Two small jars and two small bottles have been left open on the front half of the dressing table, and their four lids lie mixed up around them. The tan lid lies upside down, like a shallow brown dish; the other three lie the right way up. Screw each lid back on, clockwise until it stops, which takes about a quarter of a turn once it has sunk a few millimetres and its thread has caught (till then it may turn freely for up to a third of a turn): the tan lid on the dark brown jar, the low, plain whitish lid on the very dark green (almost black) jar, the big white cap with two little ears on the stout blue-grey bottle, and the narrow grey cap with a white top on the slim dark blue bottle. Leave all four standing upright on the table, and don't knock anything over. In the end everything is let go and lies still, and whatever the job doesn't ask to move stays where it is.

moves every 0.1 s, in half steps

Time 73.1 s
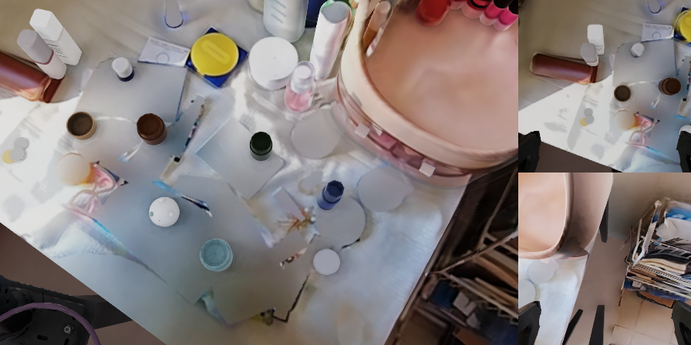C574 R596602279512586549596501473090 L421604319509589544597501477090

L507528502493522513500
L512556505487544525500
L519596507478574536495
L521618512474594544495
L522630516474614544493
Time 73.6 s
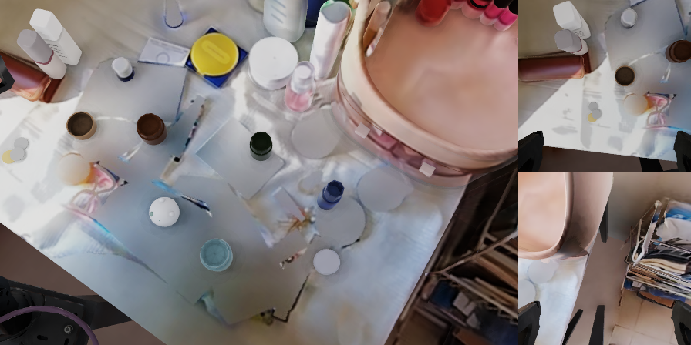C574 R596602279512586549596501473090 L425619319508596528583509445085

L524632517473626542500
L527638519472638536494
L529646518467644529500
L519648515474618519500
L514648510482590510500
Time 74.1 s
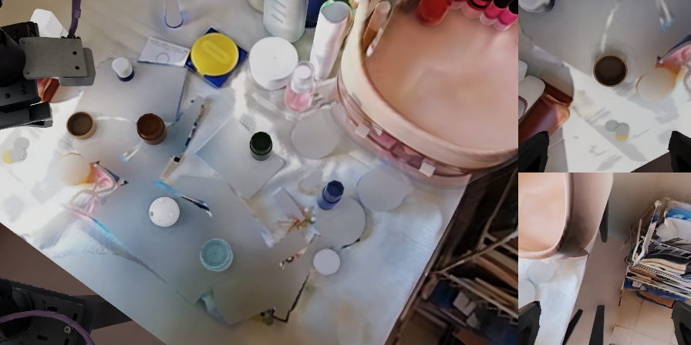C574 R596602279512586549596501473090 L431648321501600502519501402078

L506620506493556504500
L505596509501534502500
L504556511504518501500
L503530510504510499500
L504512505502508499500
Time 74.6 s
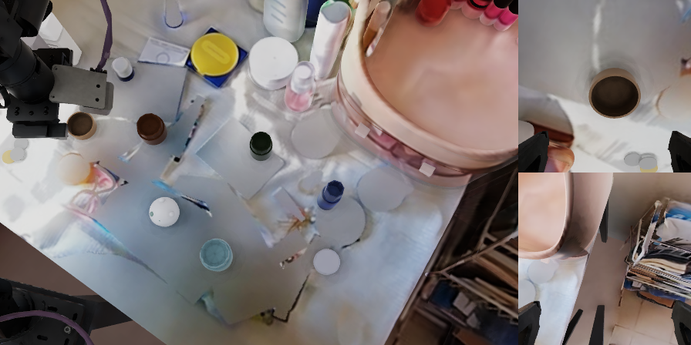C574 R596602279512586549596501473090 L431662323500600502502502400078

L503510497497506499500
L501510489494504500500
L500510487494504500500
L500510485492504500500
L500510485492502500500
L500510485492502500500
L500510485492502500500
L500510485492502500500
L500510485492502500500
L500510485492502500500
L500510487494502500500
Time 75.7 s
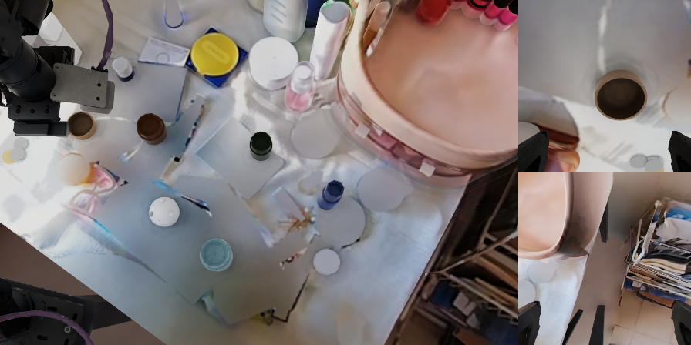C574 R596602279512586549596501473090 L431663324500600503501503400078

L500506487494502500500
L500504487
L501504489
L501504489
L501504489
L501504489
L501504489
L501502491
L503502495
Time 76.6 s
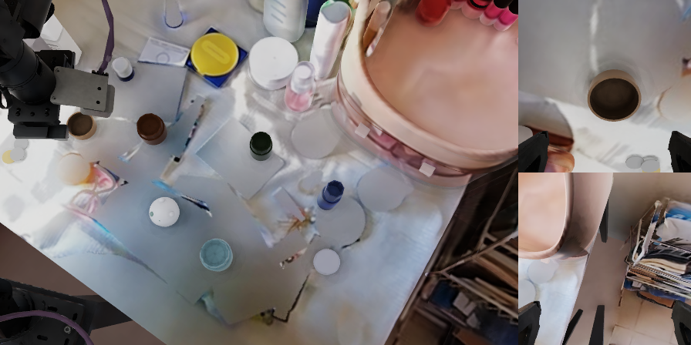C574 R596602279512586549596501473090 L431663322499600501500501400078

hold
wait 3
L510514499
L520528498
L521542500
L516546505
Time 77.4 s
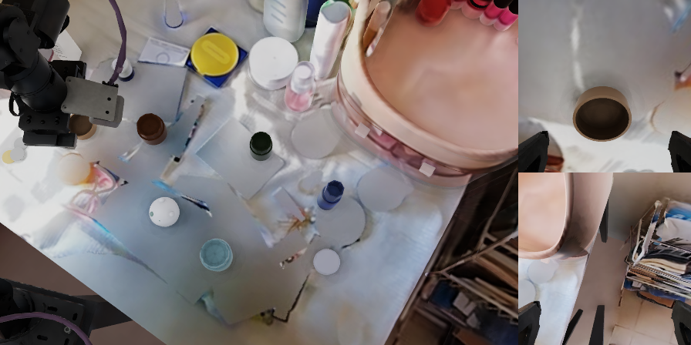C574 R596602279512586549596501473090 L433667320499600498497498400078

L509540514506494498500
L505532517508494498500
L506522519510494497500
L505516515508496498500
L505508515508496498460
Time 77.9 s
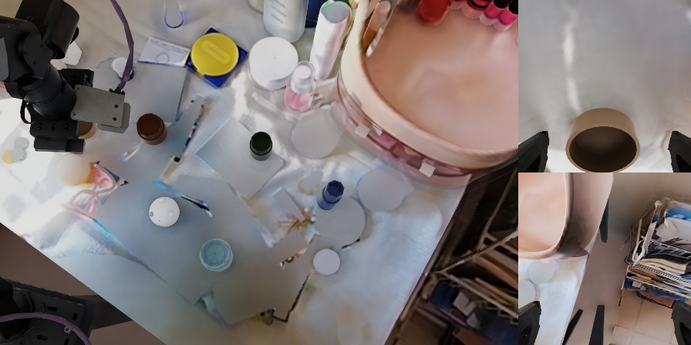C574 R596602279512586549596501473090 L434674320499600498498498400069

L504504513506496498460
L503502510506496498460
L503502510504496499460
L503502510504496499460
L503502510504496499460
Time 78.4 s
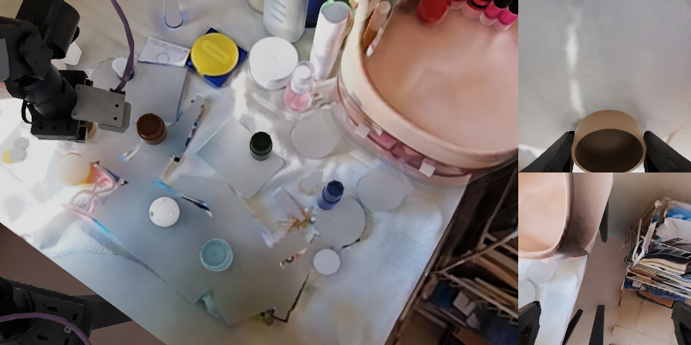C574 R596602279512586549596501473090 L434674321499600498498498400044

R472506492496478501500 L506474506503496497490
R446512481494454500500 L510446505502496493490
R408520468494424500500 L544414480497500470490
R377524455496400501500 L580386460496504447490
R352522448507378502500 L612376435490506423490
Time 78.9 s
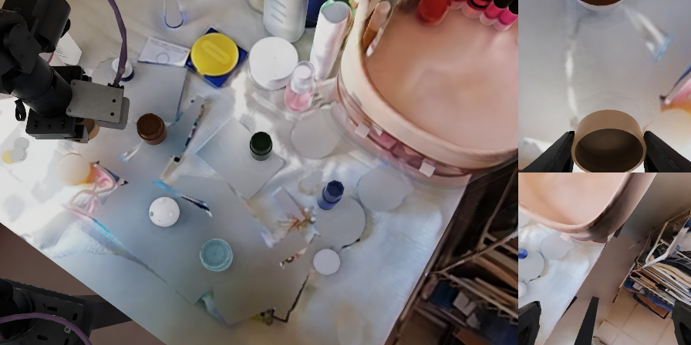C574 R585606276496588548600501507090 L440665317513599496497497400044

R341520447516366503500 L632380419486510410490
R334524454529356506500 L641388409482512403490
R334522460540354508500 L645392402480514397490
R339520469558356511500 L646392397481512395490
R345512480576360514500 L646384404485510392490
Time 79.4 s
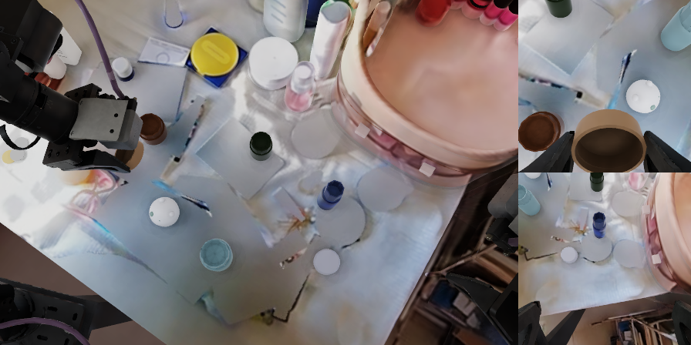C574 R556614267454579540561495579090 L464648299562577484486490401044

R352506490593370517500 L638384419488506397490
R356500497605378521500 L626384435492504402490
R368494506614392523500 L604394457494500416490
R376488514619404525500 L586402473498500427490
R395480520615422527500 L572408488501500437490
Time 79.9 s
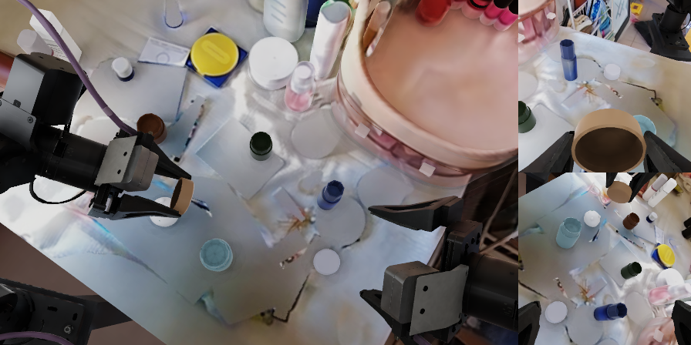C574 R531623266421552531501450586090 L483637284589539477480490403044

R411472524610436528500 L562414491503500444490
R427466527603450526500 L556416493505500448490
R434464525596458526500 L552414492508500451490
R440466523587466523500 L548412491510498453490
R444468522581472523500 L545414490510498453490
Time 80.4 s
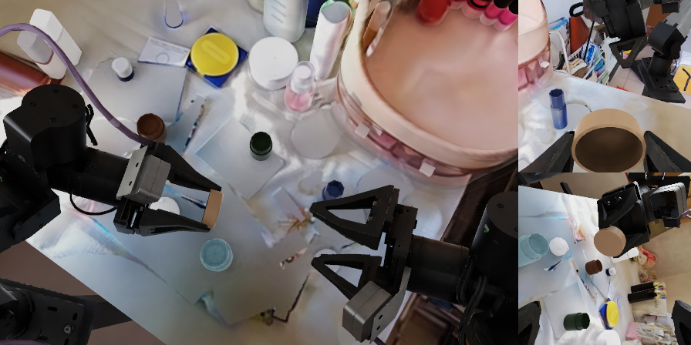C574 R518626271407526528491413549090 L493630279595517475476490403044

R445468519576478520500 L537424497510496459490
R445468517572482521500 L530428503511492463490
R436466518567486521500 L518434509515490468490
R431464522563490520500 L509444510516492476490
R429460522549496516500 L504456511513492481490
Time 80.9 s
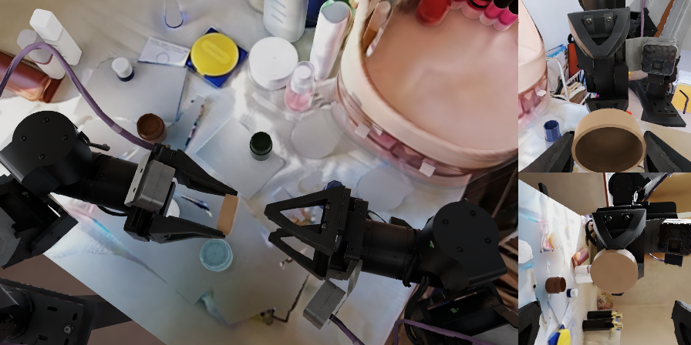C574 R506628274403509521494401516090 L497625277597505475475493403044

R432458524535502512500 L503464510510494486490
R436456524524504511500 L503468510511494488490
R442458529518506509500 L500472508509494489490
R464470524511506507500 L500474508509494489490
R483478518506506505500 L500474508510494491490
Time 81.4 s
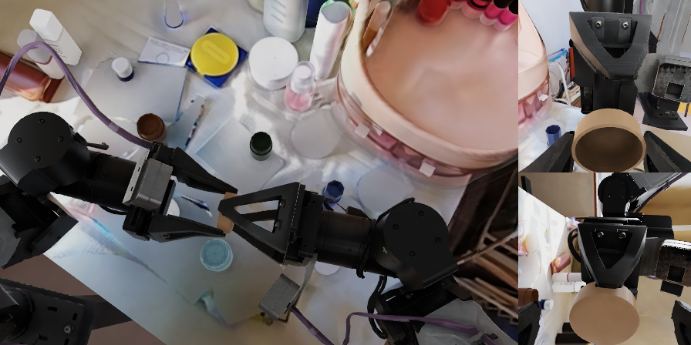C574 R495625276402503521497400504090 L497624277597503475475494403044

R493482513503506503500 L500476508510494491490
R495482510 L500476508510494491490
R494482508 L500476508510494491490
R494482506 L500476508510496491490
R493482504 L500476508510496491490
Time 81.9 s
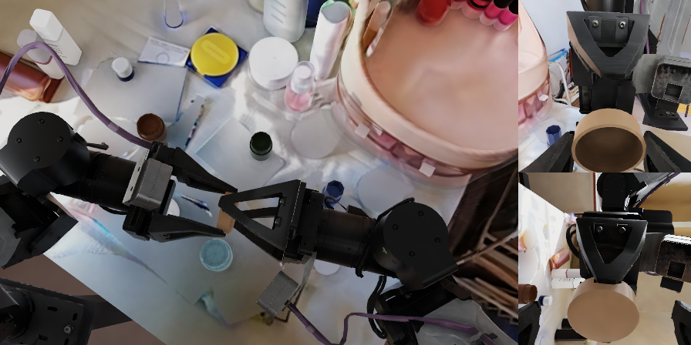C574 R495625277403503523498400504090 L497624277597503475475494403044

R493482504 L500476508510494491490
R495486504 L502476508510494491490
R497490503 L502476508510494491490
R496490501 L500476508510496491490
R496490501 L500476508510496491490
R496490501 L500476508510494491490
R496490501 L500476508510494491490
R496490501 L501476510510494491490
R496490501 L500476508510496491490
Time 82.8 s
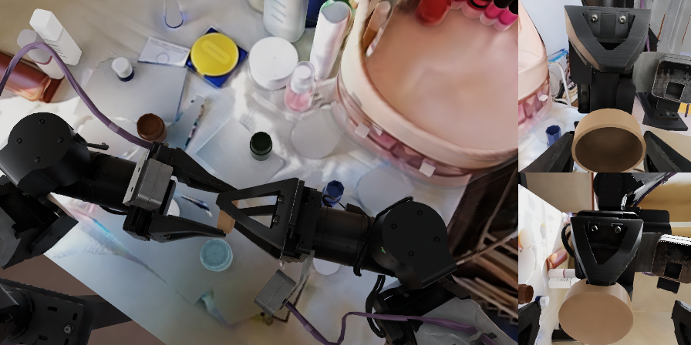C574 R494624278403503523498400503090 L497624277597503475475494403044

R498492501 L500476508510496491490
R500494500 L500476508510494491490
R500496500 L501476510510494491490
L501476510510494491490
L500476508510496491490
L500476508510496491490
L500476508510494491490
L501476510510494491490
L501476510510494491490
R499500498 L500476508510496491490
R499504498 L500476508510496491490
R499504498 L500476508510494491490
R501504497 L501476510510494491490
R502504499 L501476510510494491490
R502504499 L500476508510494491490
R501504497 L500476508510496491490
R502504499 L500476508510496491490
R502504499 L500476508510494491490
R502504499 L501476510510494491490
R501504497 L501476510510494491490
R502504499 L500476508510496491490
R501504497 L500476508510496491490
R502504499 L500476508510496491490
R502504499 L501476510510494491490
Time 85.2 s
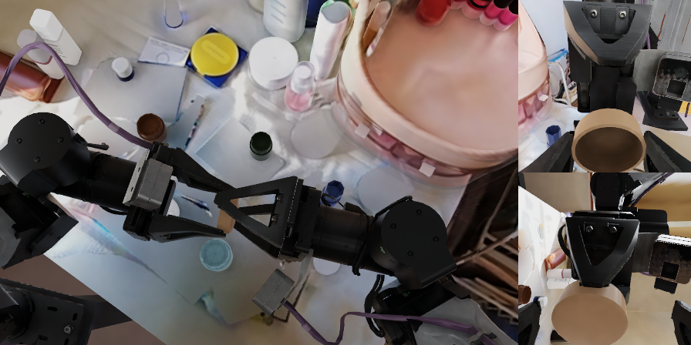C574 R494623278403502523499400503090 L497624277597503475475494403044

R502504499 L501476510510494491490
R502504499 L500478508508496491490
R501504497 L500480508508496491490
R501504497 L500480506508496493490
R502504499 L502482506506496494490
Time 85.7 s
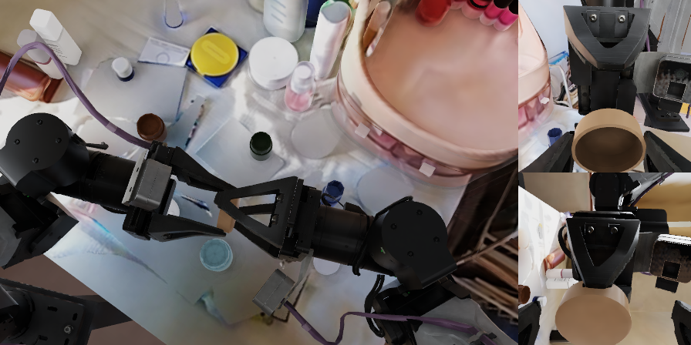C574 R494623278403502523499400503090 L497623277597502475476495403044

R501506497 L502482506506496494490
R502506499 L500482506506496494490
R502506499 L500482508506496494490
R501506497 L500482506506496494490
R501506497 L500482506506496494490
R501506497 L500482506506496494490
R502506499 L500482506506496494490
R501508497 L500482506506496494490
R501508497 L500482506506496494490
R501510497 L502482506506496494490
R501510497 L501484504506498494490
R501512497 L501488502505498496490
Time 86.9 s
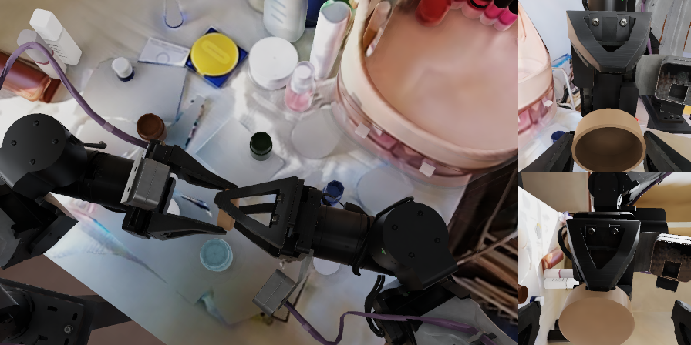C574 R494622278403501523499400502090 L497622278597501477477497403044

R501512497 L501490502
R501512497 L501492502
R501512497 L501494502
R501512497 L501496502
R501512497 L501496502
R501512497 L501496502
R501512497 L501496502
R501512497 L501496502
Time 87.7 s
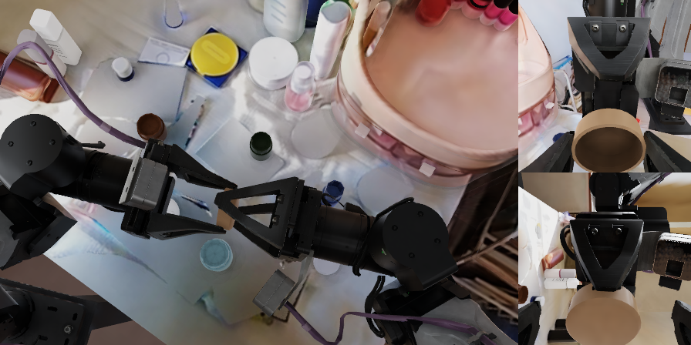C574 R494623278403501523499400502090 L497621278597501477477498403044

R502510499
R500508500
R500506500
R500504500
R501504502
hold
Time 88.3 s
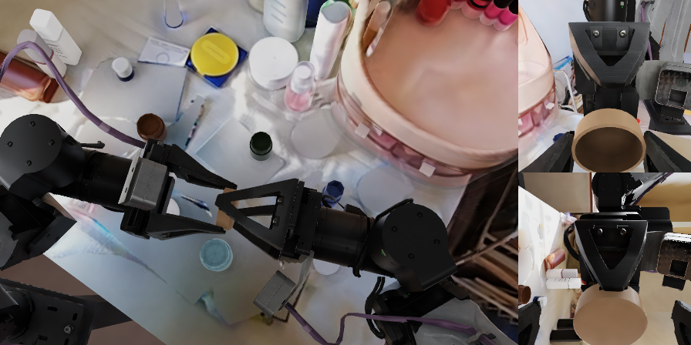C574 R494623278403502523499400503090 L497621278597501477477499403044

hold
hold
R501504502
hold
hold
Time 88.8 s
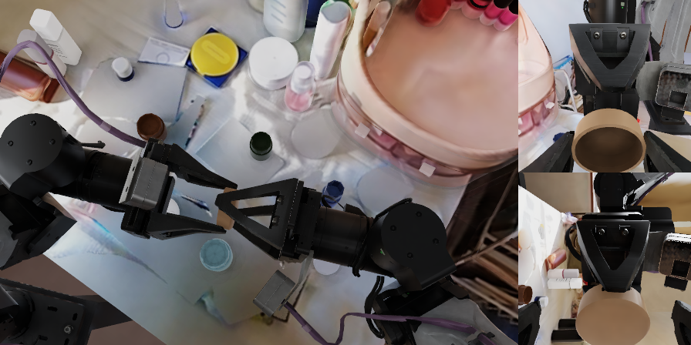C574 R494624278403502523499400503090 L497621278597501477477498403044

hold
hold
hold
R500500500500500500460
R500500500500500500460
R500500500500500500460
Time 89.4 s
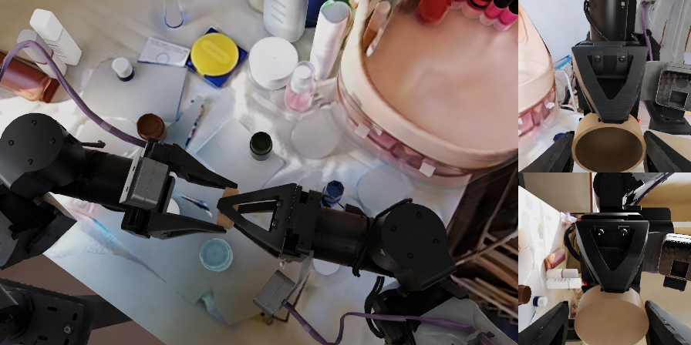C574 R494623278403501523499400502048 L497621278597501477477498403044

R500502500500500500460
R500506500497498499460
R500506500497498499460
R500506500497500499460
R499506498
R500506500
R500506500
R500506500
R500506500
R500506500
R500506500
R500506500
R500506500
R500506500
R500506500
R500506500
R500506500
R500506500
R500506500
R500506500
R500506500
R500506500
R500506500
R500506500
R500504500
R500504500
hold
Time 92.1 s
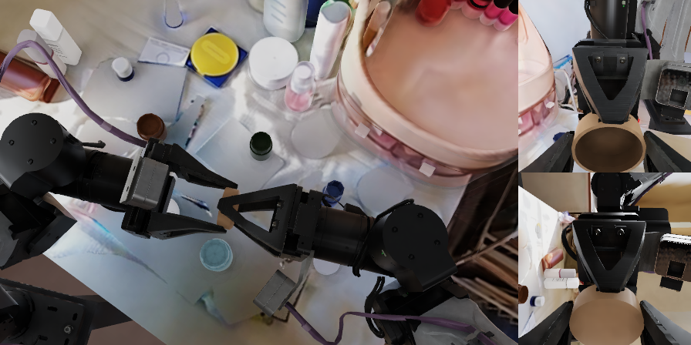C574 R494623278403501523500400502044 L497621278597501477477498403043

L500498500499500498537
L500498500499500498537
L500500500500500500532
R500484500508500504490 L500518500492500507500
R500476500510500505490 L500526500487500511500
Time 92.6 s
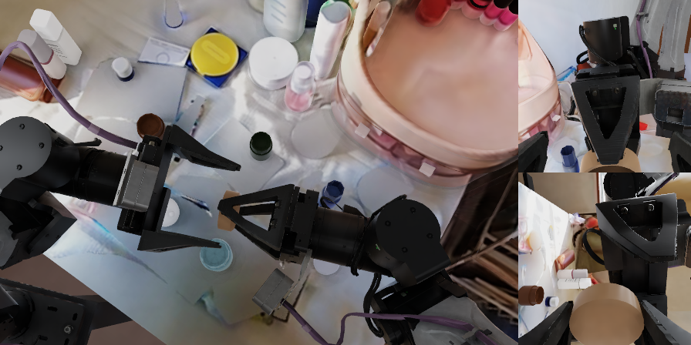C574 R494627278403505523496400508044 L497617278597496477477507403079

R500476500511500507490 L500528500485500513500
R500476500510500505490 L501532502483500514500
R500476500511500507490 L473534508482500516500
R500476500510500505490 L448534514482500516500
R523480495509500503490 L429540522474502523500
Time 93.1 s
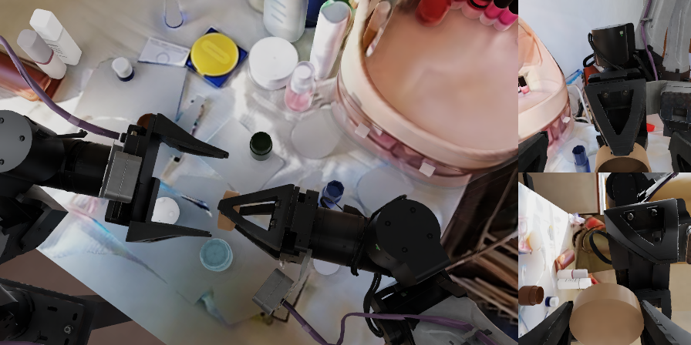C574 R494627278403505523496400508044 L493614281598495480481510402079

R546482492509500501490 L424554518464506532500
R541494498503498489490 L438566509456508539500
R521500502501496477490 L453564504451510538500
R497514509495494464490 L464560499450510535500
R485526519490494455490 L466564498448506535500
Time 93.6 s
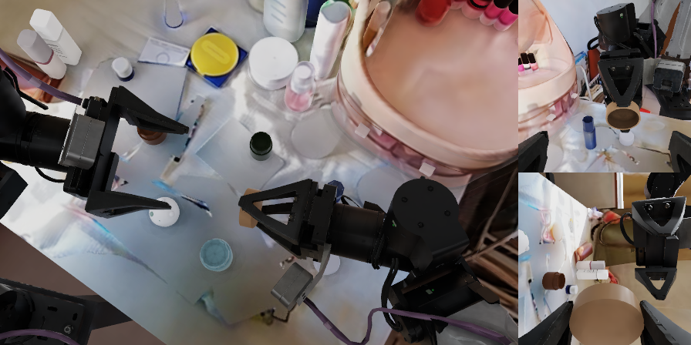C574 R500630280405519523484402515044 L483616288598506482482502402079

R479546527482498443490 L467564494448504533500
R476564531476500432490 L465562490447504531500
R472590538470504417490 L461560489443502533500
R473608542464508405490 L458556486443502533500
R478612543464512398490 L449552491437498539500
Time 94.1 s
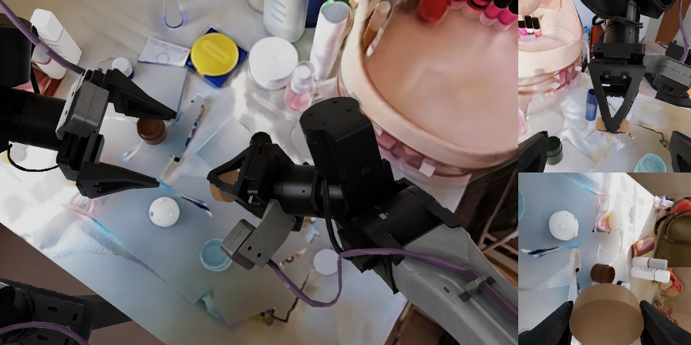C574 R493640288419556517450419530044 L479621295597517483485488402079

R484608541465514396490 L440552496430494545500
R496600535468516399490 L413560517412480566506
R501592531472516404490 L389566535394468584506
R510582524474518412490 L374568540385456593505
R512574519479518419490 L374568531381448594500
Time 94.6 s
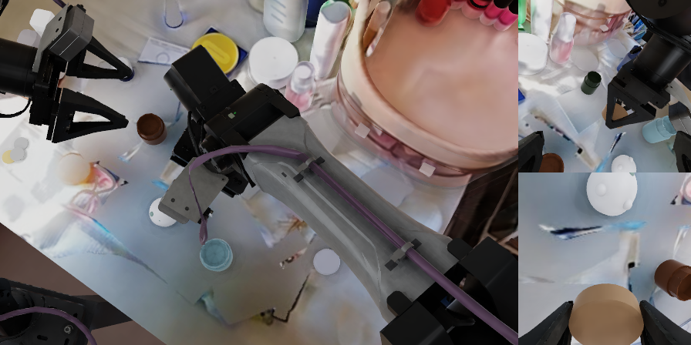C574 R484660299466594506418467547044 L465628314589545493513461409085

R518572511482516430490 L399560498391452579500
R518572505483514438490 L419550482403454564500
R523568493487510458490 L448536456421468542500
R523564486492506473490 L468524445436480524500
R523536480495502485490 L485514438447488512500
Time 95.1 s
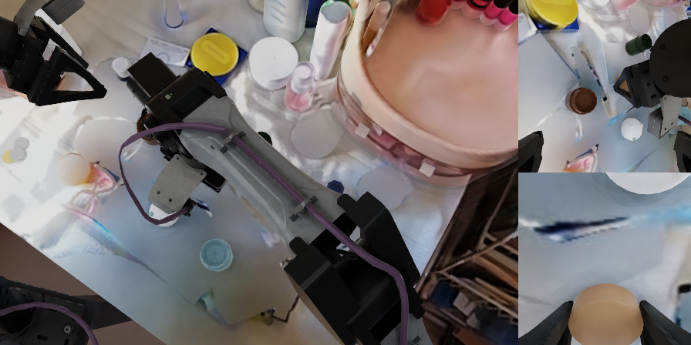C574 R485676303498600499417499555044 L451635323570572496551447433086

R508514491500500492490 L491510440454492506500
R504510492 L494506441457496503500
R504510492 L496504440460496500500
R504510492 L497504442460498500500
R503510491 L497504442460498500500
R503510491 L497504442460498500500
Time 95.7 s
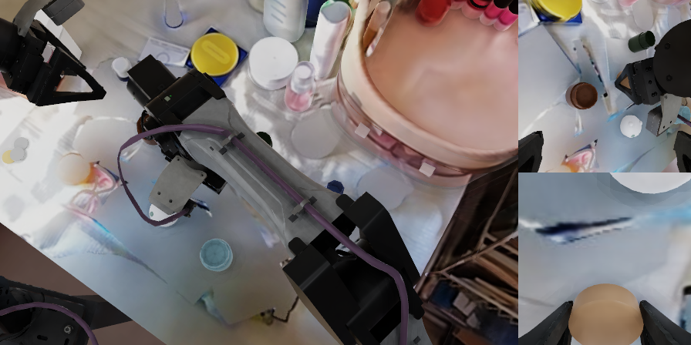C574 R486677302499600499417500556044 L450636323568573495554446435086

R504510492 L497504442462498499500
R503510491 L497504444462498499500
R503510491 L497504444462498499500
R503510491 L497504444462498499500
R503510491 L497504444462496499500
R503510491 L497504444462498499500
R504510492 L498504446464498499500
R504510492 L498504446464498499500
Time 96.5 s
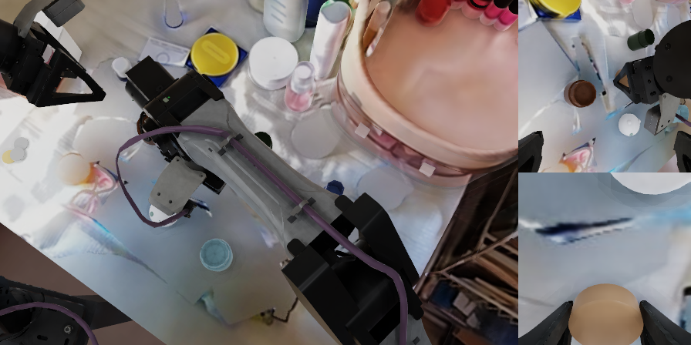C574 R486677302500600500417500556044 L450636322568573494554445437086

R504510492 L498502448464498499500
R504510492 L498502448466498498500
R504508492 L498502448466498498500
R504510492 L499500450466498500500
R504510492 L498500448466498500500
R504510492 L499500450466498498500
R504510492 L499500450468498499500
R504510492 L499500450468498499500
R504510492 L499500450468498499500
R504510492 L499500450468498499500
R504510492497498499531 L499500450468498499500
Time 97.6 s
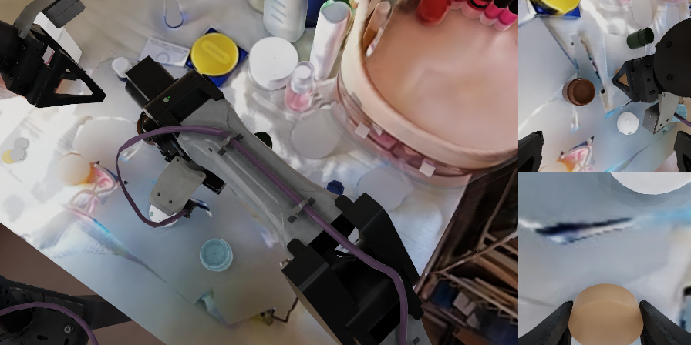C574 R486677302500600500417500556045 L450637321568573492554443438086

R504508492497498499531 L498500453470498499500
R504510492497498497527 L499500456472498498500
R509510489494498495500 L499500463477500499500
R509510489494498495500 L502500466479500498500
R509510489494498495500 L501500468480500498500
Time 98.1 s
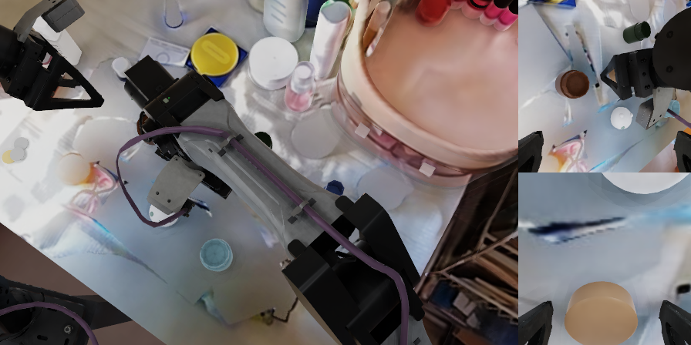C574 R485676303499600501417498556073 L450637319568573489555440441086

R509482489494498495500 L501498470482500497500
R509454489494498495500 L501498470483500499500
R517422482499512509500 L518506465475486512500
R516396484506524525500 L537514459466474525500
R526386477509542543500 L556524451460458540500
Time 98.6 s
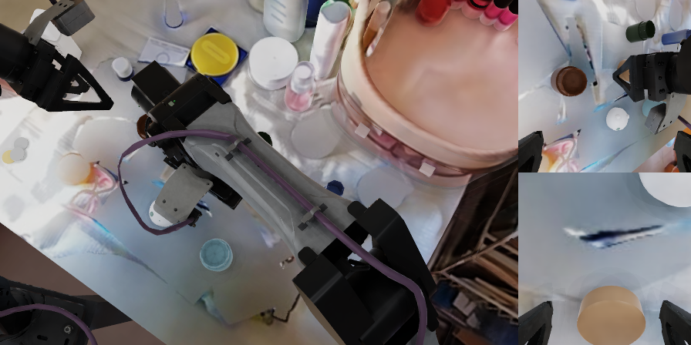C574 R491672296501600496420503560073 L453639317564576487562440450086

R515368489519554561500 L564524450461446550500
R510366499523566579506 L562528457464430558500
R503376501520572590506 L560534464465420563500
R501378497512578603506 L557542469470410566494
R503372495504582614500 L556544470475402569494
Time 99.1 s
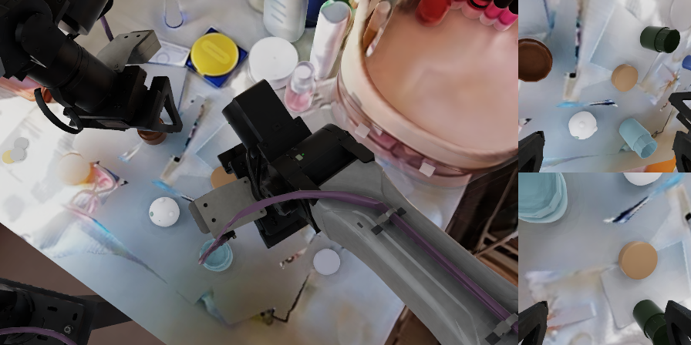C574 R503657287465593508459477588080 L471644309540591490590459485083

R505358494495582625500 L555550474482396571494
R506344492488578634500 L554554479489390573500
R504336492481566638505 L544568486498398566500
R508334487476554638505 L530576488504406560500
R501348489480534617500 L500576494505432542500
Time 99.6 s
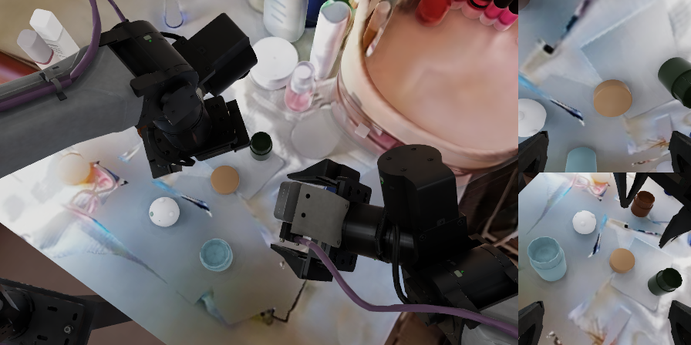C574 R512642280423556529529490595085 L487657302509599496593493535079

R495362491488518596500 L484566501507454529500
R486384502502504566500 L474538504505474517500
R485406505511496543500 L470522497503486516500
R485422507517494526500 L472516492498494515500
R490434507518496517500 L469514489497496516500
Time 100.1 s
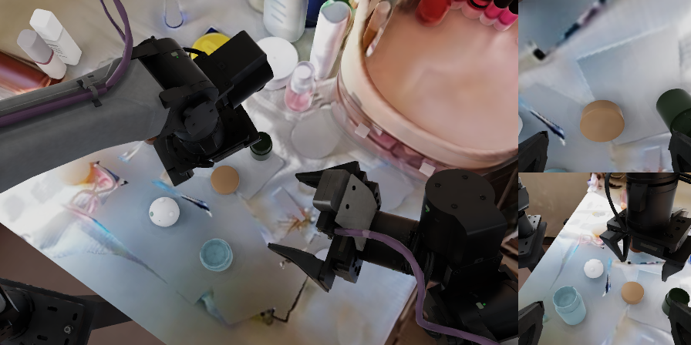C574 R512633279412534532537509592085 L488662305507600501587493548079

R494444506519496513500 L469514487497498516500
R494446506520496510500 L468514485497498516500
R495448506520496510500 L466514486495498516500
R495448506520496510500 L465514484495500518500
R495448506522496510500 L465512484495500518500
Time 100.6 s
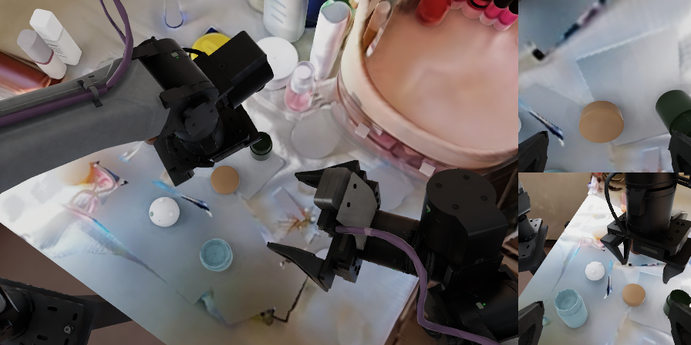C574 R511632279411533532537510592085 L488662305507600501587493549079

R495450506522496510500 L465512484495500516500
R495450506521496508500 L467512483495500516500
R495452506519496509500 L468512485495500516500
R495452506519496509500 L467512483495500516500
R495452506519496509500 L468512485495500516500
R495452506519496509500 L468512485495500516500
R495452506519496509500 L468512485495500516500
R495452506519496509500 L468512485495500516500
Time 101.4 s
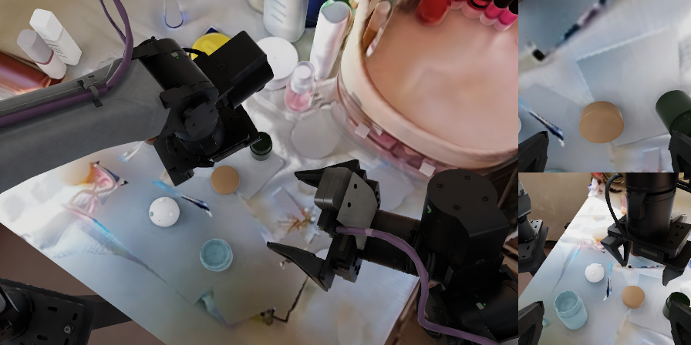C574 R511631279411532532537509593085 L488662305507600502587494549079

R495454506519496509500 L468512485495500516500
R497462505514498506500 L470512484497500516500
R498474507509498503500 L475508487495500512500
R500484506507500502500 L482506489497500509500
R500484506507500502500 L489502493
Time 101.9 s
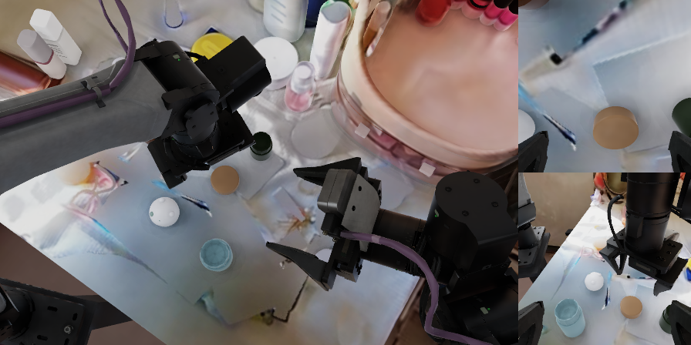C574 R511627279409528532535505594085 L485663304501600500587499549079

R500486506 L492502494
R500486506 L494502494
R500488506 L494502494
R500488506 L494500494
R500488506 L494500495
R504492492 L501496489499528503500
